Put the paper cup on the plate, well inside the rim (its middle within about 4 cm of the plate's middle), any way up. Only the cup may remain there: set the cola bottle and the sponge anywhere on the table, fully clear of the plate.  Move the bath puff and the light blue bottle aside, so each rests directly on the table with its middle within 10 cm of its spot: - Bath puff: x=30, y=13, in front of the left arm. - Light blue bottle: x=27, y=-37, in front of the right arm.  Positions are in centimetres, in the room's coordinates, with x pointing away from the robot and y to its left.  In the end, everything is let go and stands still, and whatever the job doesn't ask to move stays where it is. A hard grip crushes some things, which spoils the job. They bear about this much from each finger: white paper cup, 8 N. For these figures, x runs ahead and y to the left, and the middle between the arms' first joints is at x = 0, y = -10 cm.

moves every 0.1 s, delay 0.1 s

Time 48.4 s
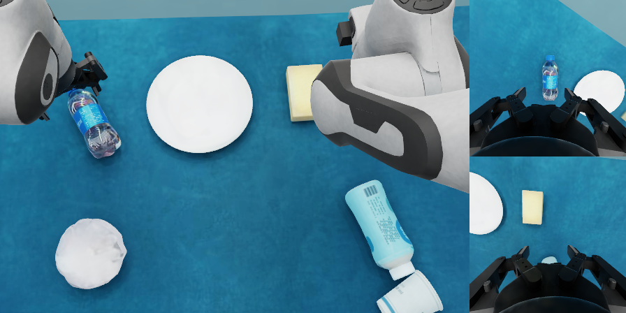C571 R552716339501600499598499518084e566584245 L430716345499600501587500549084e434589245

R506504481 L489474487
R507505478501497501500 L491476488
R508506474501496501500 L493479489
R509507468500496501500 L496488493
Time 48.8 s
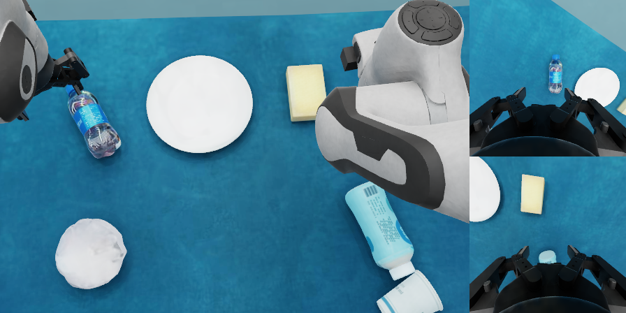C571 R555718329501600499597499522084e565583239 L426706340499600501587500549084e437586238

R508506469500496500500 L499496497
R508505471501496500500 L503503500
R508506471501496500500 L502503501
R508508470501496501500 L500500501
